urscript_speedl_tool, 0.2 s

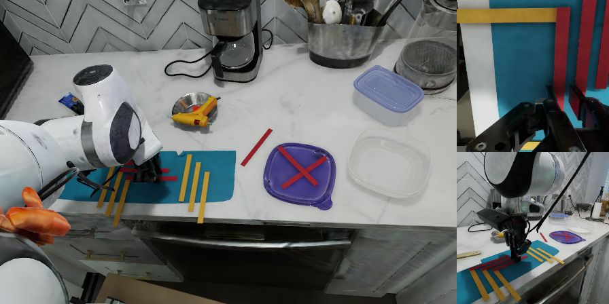R -273 681 425, 1 100 0, 8 0 100, 21. Camera 702, -10 81 57, 99 12 0

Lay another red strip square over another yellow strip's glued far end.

speedl(in_tool([-0.219, 0.073, -0.139, -0.01, 0.05, 0.21]), a=5)
rq_move(194)
